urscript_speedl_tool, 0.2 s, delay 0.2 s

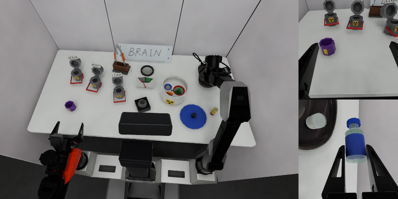R 417 746 568, 52 63 58, 74 -67 6, 27. L -355 762 263, 4 2 100, 100 4 -4, 103. Camera 899, 2 88 48, 100 -2 0

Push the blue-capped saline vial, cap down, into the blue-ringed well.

speedl(in_tool([0.142, -0.052, -0.086, 0.24, 0.28, -1.44]), a=5) # right
rq_move(255) # right
speedl(in_tool([0.000, 0.000, 0.000, 0.00, 0.00, 0.00]), a=5) # left
rq_move(0) # left
